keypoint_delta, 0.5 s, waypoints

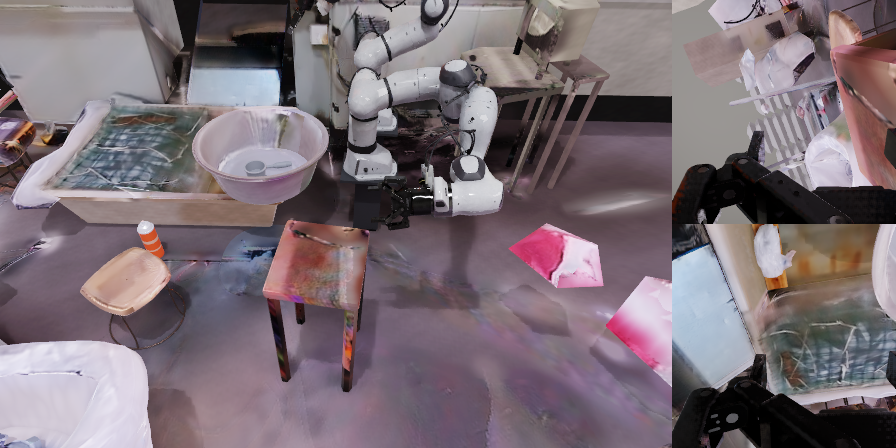R -190 656 1887, -49 87 4, -14 -4 -99, 88. L 99 753 850, -98 19 11, 14 93 -33, 88. Camera 1371, 1 70 72, 100 -1 0

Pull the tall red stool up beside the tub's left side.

L557616440481466497507452435
